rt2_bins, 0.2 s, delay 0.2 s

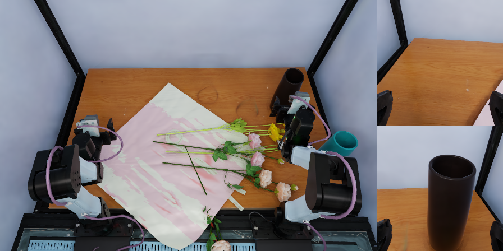R 418 -361 190, 98 -14 -16, -14 -99 2, 88. L 360 367 123, 98 10 -20, 11 -99 2, 88. Camera -173 -5 959, 53 2 -85, 2 -100 -2

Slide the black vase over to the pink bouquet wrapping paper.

0 128 128 128 128 128 128 0 128 128 128 128 128 128 0
